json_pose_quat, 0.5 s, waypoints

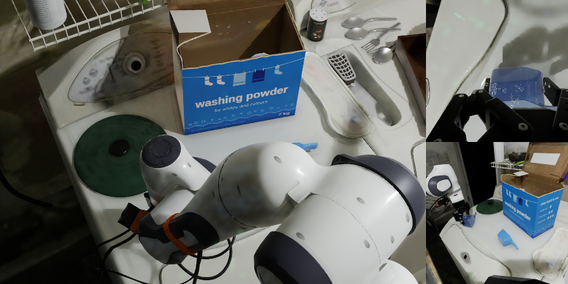R 390 95 29, 6 -8 -100, 85 52 1, 77. Camera -171 280 1193, 52 -24 -82, -43 -90 0
{"arm": {"position": [0.390, 0.095, 0.029], "rotation": [0.045, 0.489, 0.871, -0.019], "gripper": 0.077}}

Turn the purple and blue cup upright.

{"arm": {"position": [0.390, 0.089, 0.088], "rotation": [0.018, 0.492, 0.870, 0.000], "gripper": 0.088}}
